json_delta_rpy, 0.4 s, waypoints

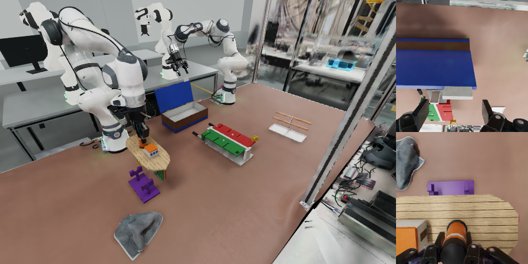R 372 -489 269, 1 -1 -100, -100 -4 -1, 31. L -150 127 315, 59 3 -81, -7 100 -1, 73. Camera 1050 -716 775, -63 52 -58, 64 77 0

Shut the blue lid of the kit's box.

{"right": {"position": {"x": 0.6, "y": -16.1, "z": -1.7}, "rotation": {"roll": 0.1, "pitch": -0.9, "yaw": 0.1}, "grip": 0.21}, "left": {"position": {"x": 5.6, "y": 1.0, "z": -11.2}, "rotation": {"roll": 0.2, "pitch": 1.1, "yaw": -1.0}}}
